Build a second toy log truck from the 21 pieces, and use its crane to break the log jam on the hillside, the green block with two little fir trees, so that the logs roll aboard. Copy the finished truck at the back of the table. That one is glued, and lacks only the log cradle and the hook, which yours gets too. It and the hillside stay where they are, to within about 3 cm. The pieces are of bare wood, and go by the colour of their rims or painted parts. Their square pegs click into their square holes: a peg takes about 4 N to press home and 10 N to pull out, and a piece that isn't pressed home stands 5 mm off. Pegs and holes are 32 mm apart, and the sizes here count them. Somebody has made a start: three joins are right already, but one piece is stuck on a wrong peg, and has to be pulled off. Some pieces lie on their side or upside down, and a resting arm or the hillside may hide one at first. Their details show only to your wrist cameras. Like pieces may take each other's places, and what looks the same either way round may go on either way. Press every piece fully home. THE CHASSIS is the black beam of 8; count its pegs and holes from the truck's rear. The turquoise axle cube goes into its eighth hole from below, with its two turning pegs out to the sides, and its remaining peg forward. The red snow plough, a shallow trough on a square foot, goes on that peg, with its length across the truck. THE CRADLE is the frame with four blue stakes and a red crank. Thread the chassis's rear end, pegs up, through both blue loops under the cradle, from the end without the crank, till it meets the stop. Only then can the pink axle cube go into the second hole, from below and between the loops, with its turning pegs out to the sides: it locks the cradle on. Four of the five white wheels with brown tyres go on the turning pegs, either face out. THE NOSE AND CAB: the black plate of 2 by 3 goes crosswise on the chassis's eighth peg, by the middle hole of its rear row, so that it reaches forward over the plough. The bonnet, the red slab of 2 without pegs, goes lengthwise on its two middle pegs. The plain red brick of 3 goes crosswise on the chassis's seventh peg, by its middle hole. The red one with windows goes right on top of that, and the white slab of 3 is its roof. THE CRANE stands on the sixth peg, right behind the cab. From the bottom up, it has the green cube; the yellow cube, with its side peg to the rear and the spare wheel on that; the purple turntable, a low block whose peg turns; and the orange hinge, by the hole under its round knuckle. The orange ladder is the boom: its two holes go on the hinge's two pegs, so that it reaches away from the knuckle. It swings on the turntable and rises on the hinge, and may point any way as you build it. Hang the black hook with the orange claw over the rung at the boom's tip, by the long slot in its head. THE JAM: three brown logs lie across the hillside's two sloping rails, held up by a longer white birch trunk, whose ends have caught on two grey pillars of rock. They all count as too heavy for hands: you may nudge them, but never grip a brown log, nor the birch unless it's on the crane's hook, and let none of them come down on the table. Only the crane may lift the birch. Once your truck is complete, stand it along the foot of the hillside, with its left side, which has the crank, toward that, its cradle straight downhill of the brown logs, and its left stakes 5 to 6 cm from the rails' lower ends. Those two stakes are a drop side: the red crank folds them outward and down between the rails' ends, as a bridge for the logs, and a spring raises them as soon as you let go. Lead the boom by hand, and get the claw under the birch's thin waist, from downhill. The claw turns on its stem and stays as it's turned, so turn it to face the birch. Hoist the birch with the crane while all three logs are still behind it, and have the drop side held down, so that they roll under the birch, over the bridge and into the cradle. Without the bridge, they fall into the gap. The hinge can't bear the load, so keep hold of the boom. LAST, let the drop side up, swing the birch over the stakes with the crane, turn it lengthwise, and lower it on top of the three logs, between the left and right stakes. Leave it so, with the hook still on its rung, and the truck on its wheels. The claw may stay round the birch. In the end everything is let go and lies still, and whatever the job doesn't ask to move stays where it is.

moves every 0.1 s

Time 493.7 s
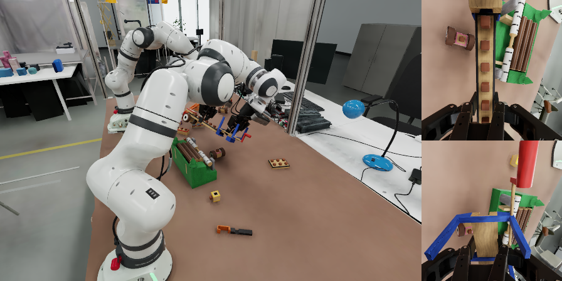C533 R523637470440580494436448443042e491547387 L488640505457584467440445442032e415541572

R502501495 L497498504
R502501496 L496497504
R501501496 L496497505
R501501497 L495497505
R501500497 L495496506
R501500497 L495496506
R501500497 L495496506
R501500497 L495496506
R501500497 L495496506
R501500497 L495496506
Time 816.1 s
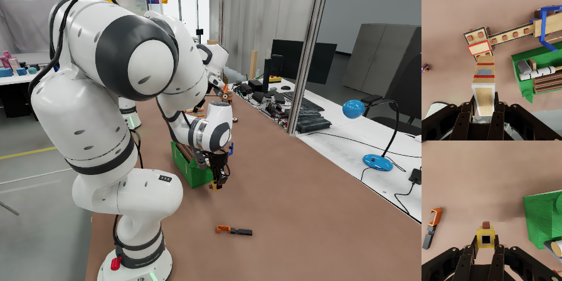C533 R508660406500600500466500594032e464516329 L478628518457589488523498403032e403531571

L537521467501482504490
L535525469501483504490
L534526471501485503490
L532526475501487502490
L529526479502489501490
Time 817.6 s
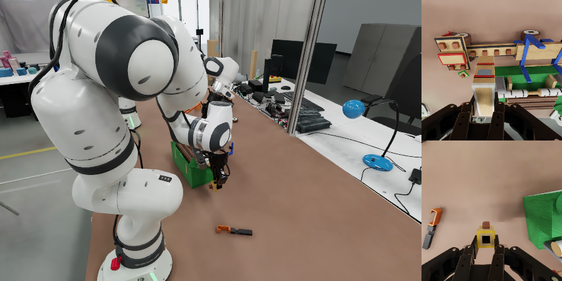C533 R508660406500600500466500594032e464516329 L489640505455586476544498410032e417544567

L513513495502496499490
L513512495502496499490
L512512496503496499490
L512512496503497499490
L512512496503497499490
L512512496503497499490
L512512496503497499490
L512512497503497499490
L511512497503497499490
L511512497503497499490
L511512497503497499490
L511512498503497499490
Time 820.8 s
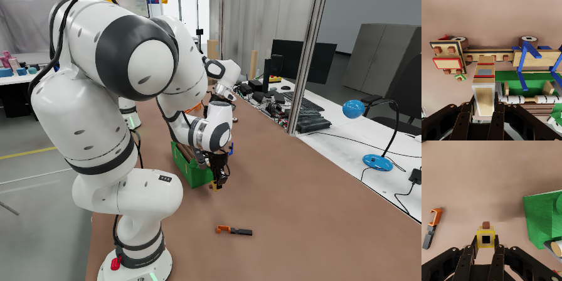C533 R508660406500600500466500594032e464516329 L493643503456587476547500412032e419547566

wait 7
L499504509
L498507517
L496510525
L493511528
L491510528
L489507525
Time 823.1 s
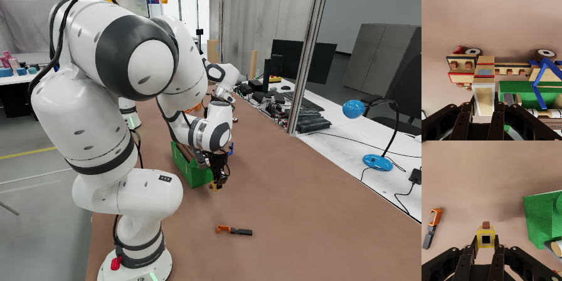C533 R508660406500600500466500594032e464516329 L493650515456587477549501413032e419546568

L491500507
L491499507
L492498507
L492497507
L492497507
L492497507
L492497507
L492497507
L492497507
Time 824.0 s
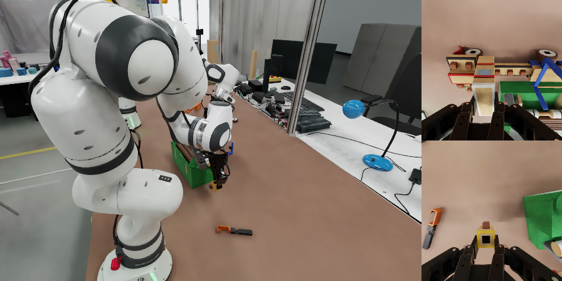C533 R508660406500600500466500594032e464516329 L492651515456587477548501412032e418546569

L492497506
L494497504
L495497502
L497498500
L498499499
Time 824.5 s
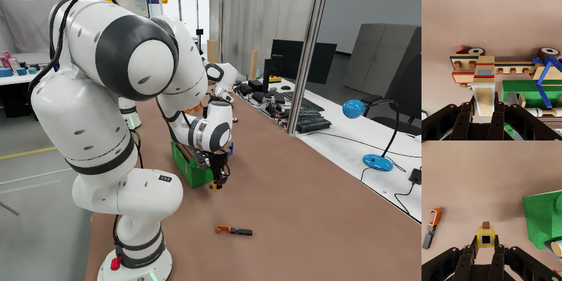C533 R508660406500600500466500594032e464516329 L491650517457587477547500412032e417544569

L498500499
L498500499
L498500499
L498499499
L498499499
hold
hold
hold
hold
L500500499
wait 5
L501501499
hold
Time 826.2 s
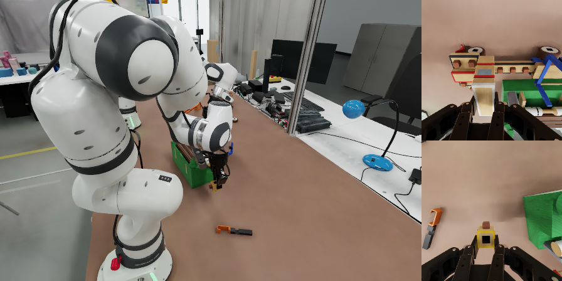C533 R508660406500600500466500594032e464516329 L490650516457587477547500412032e417544570

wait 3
L500502500
L500503500
L500503500
L501503500
L501502500
L501502500
L501502499
L501502499
L501502499
L501502500
L501502500
L501502500
L501502500
L501502500
L501502499
L501503499
L501504499
L501504499
L501503499
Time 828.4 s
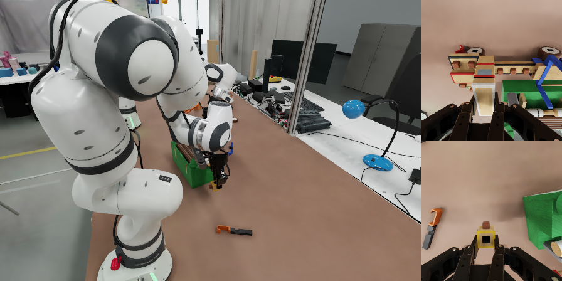C533 R508660406500600500466500594032e464516329 L490651516457587477547500412032e417544570

L501502499
hold
L501502500
L501503499
L501503499
L501502499
hold
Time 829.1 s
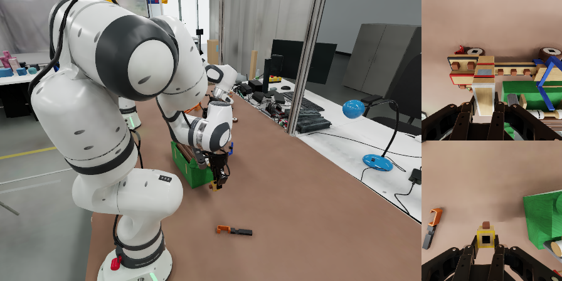C533 R508660406500600500466500594032e464516329 L490652516456587477547500412032e417544569

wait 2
L500503500
L500506501500500501490
L500506501
L499508501
L499510502
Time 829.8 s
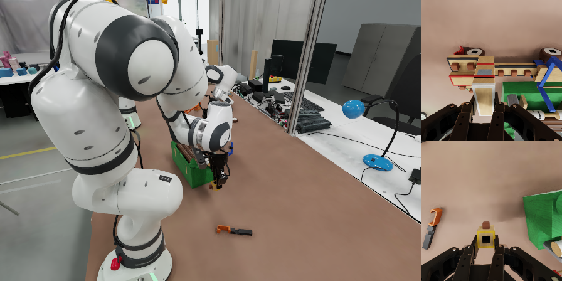C533 R508660406500600500466500594032e464516329 L490653516456587477547500412032e418545569

L499511502
L498513502
L498515503
L498514503
L498512503
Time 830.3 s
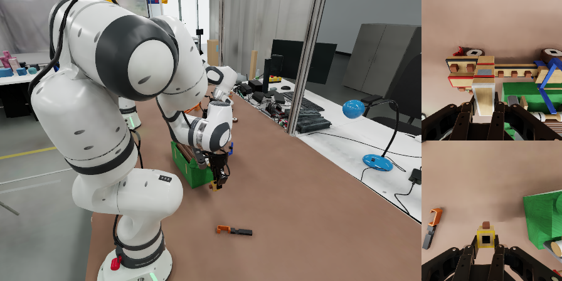C533 R508660406500600500466500594032e464516329 L490654516456587477547500412032e418545569

L498512503
L498512503
L498512503
L498512503
L498512503
L498512503
L498512503
L498512503
L498512503
L498512503
L498512503
L498512503
L498512503
L499506502500499501532
L500501500500499501532
L500501500500499501532
L501499500500499501523
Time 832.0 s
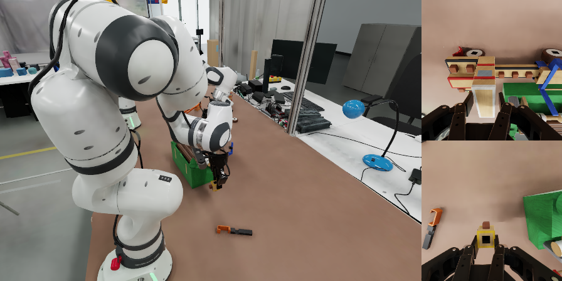C533 R508660406500600500466500594032e464516329 L490655516456587477547500412054e418545569

L503494501500499501514
L505489502500499501505
L508483504
L510478506
L512471508
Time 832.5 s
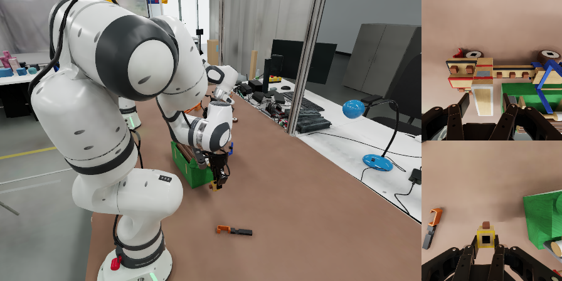C533 R508660406500600500466500594032e464516329 L492653517457587476547499412064e419546570

L513466510
L513465511
L513466510
L508476508
L504485505
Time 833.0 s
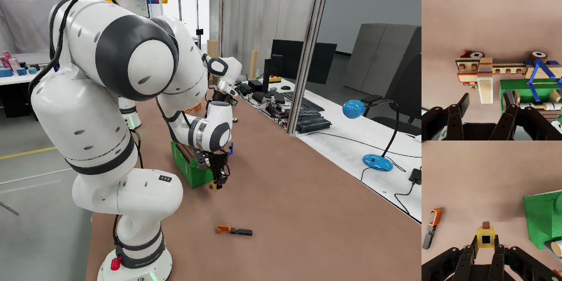C533 R508660406500600500466500594032e464516329 L497643519457587475547498412064e419546570

L501492503501500503500
L499495503501500503500
L498495503501500503500
L498494503501500503500
L498493503501500503500
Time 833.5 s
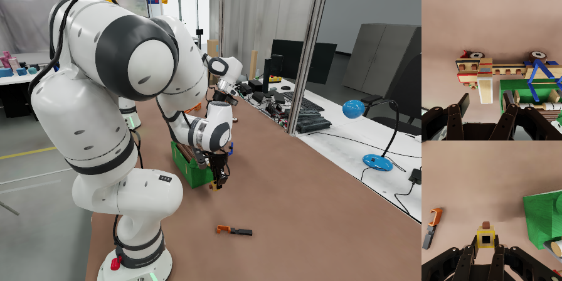C533 R508660406500600500466500594032e464516329 L498643519457587475547498412064e419546570

L498493503501500503500
L498493503
L498493503
L499493503
L500494502
L501496502
L500498501
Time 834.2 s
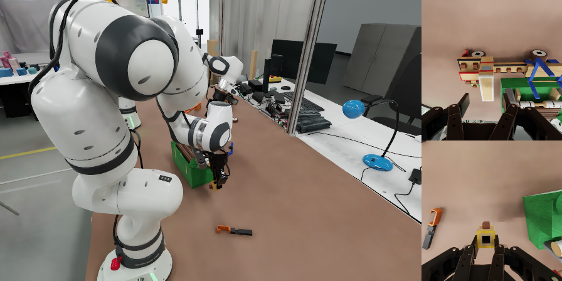C533 R508660406500600500466500594032e464516329 L497642520455586476547499411064e420547570

hold
hold
hold
hold
L506498510502498499511
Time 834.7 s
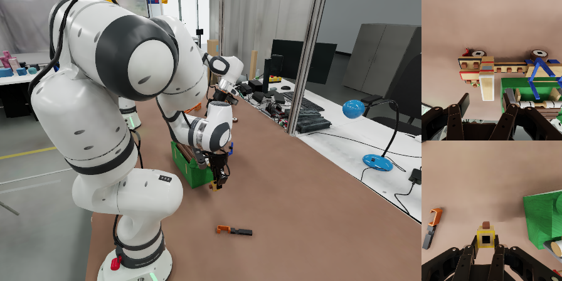C533 R508660406500600500466500594032e464516329 L497642520455586476547500412065e420547571

L512498520503497497511
L519501531504496495509
L523503538505495494500
L525505540505495492500
L520505529503496493500
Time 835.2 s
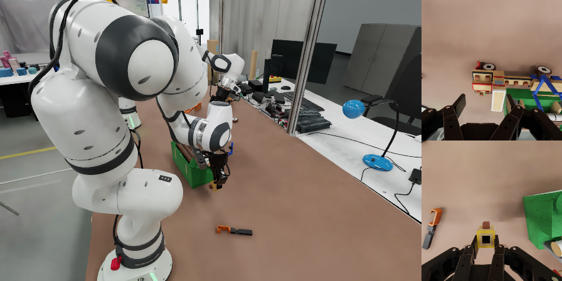C533 R508660406500600500466500594032e464516329 L504642532460589479552503414076e420547572

L521506528503497493500
L522507529503497492500
L526509535504497491500
L521508527502498493500
L521510529502498493500
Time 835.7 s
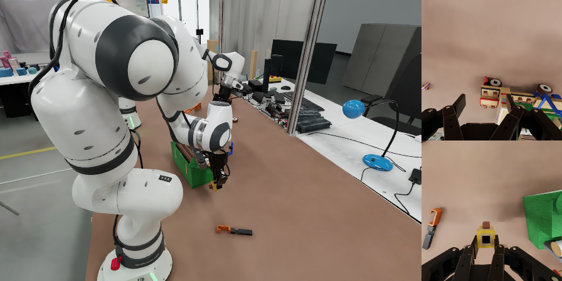C533 R508660406500600500466500594032e464516329 L510644543466592482556504417076e421547574

L523512531503498492500
L527514536504497491500
L522512527502498493500
L522512528502498493500
L525514531502498492500
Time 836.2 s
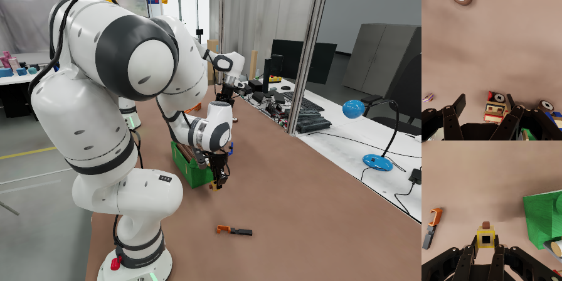C533 R508660406500600500466500594032e464516329 L518648555473595485561505421076e422549577

L528515536503498491500
L523512528502499493500
L523513529503499493500
L526514531503499492500
L529516536504498491500
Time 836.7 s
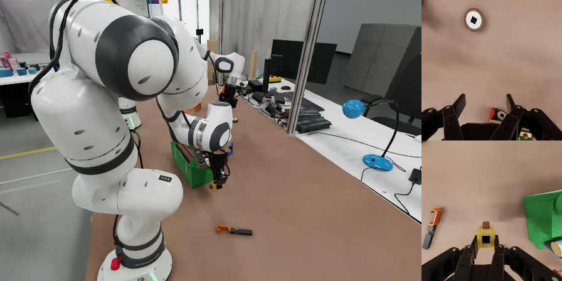C533 R508660406500600500466500594032e464516329 L525652567480597489564504424076e424551579

L523514528503499493500
L524515530503499493500
L526516531503499492500
L529518536504498491500
L524514529503499493500
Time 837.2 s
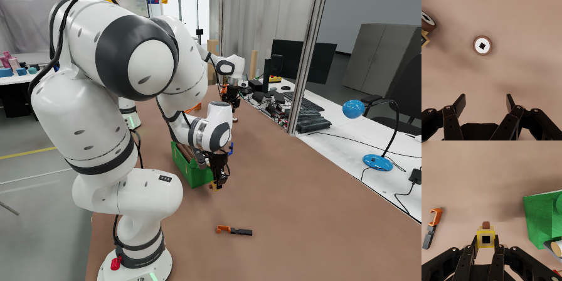C533 R508660406500600500466500594032e464516329 L532657579487599494568504427076e426555581

L524516530503499493500e507512512
L525516530503499492500e508513512
L526516530503498492500
L524515527502497493500
L521514522501498494500
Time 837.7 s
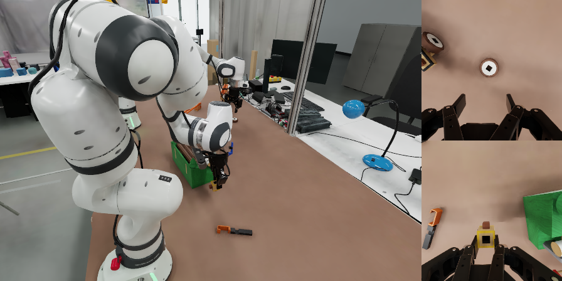C533 R508660406500600500466500594032e464516329 L538662590493600498570503429076e429559584

L519513517501498494500
L517511514501499495500
L515509512501499495500
L514508510501499495500
L511505508501499496500
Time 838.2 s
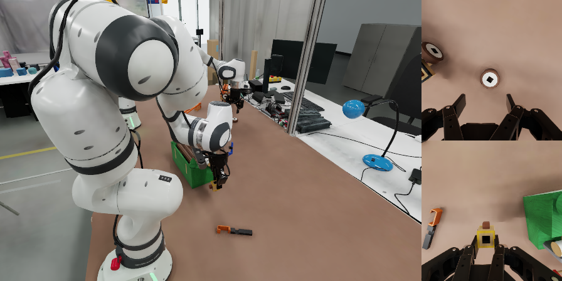C533 R508660406500600500466500594032e464516329 L542665594496600499571502430076e430562585

L510505508501499496500
L510505509501499496500
L511506510501499496500
L510506510501499496500
L509505508501499496500
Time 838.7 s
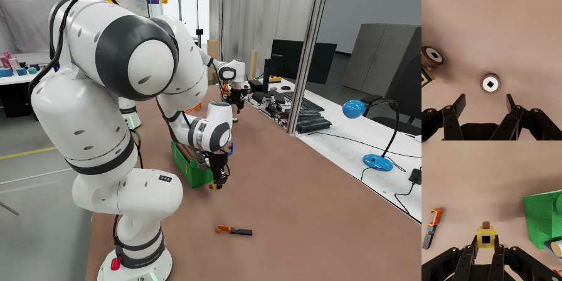C533 R508660406500600500466500594032e464516329 L543667596497600500572502430076e431564585

L508504506500499497500
L507503504500499497500
L507502503500499497500
L506501503
L506501503
L506501503
L505502503
L505502503
L505502503
L505502503
L505502503
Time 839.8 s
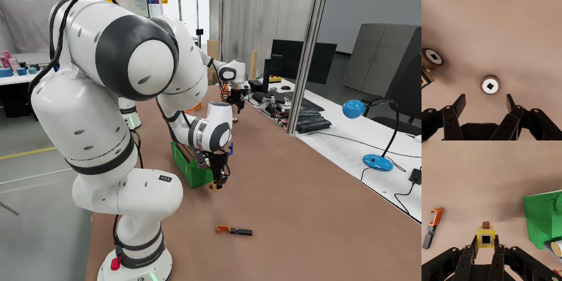C533 R508660406500600500466500594032e464516329 L544667597498600500572502430076e431564586

L505502503
L504502502
L502501501
hold
hold
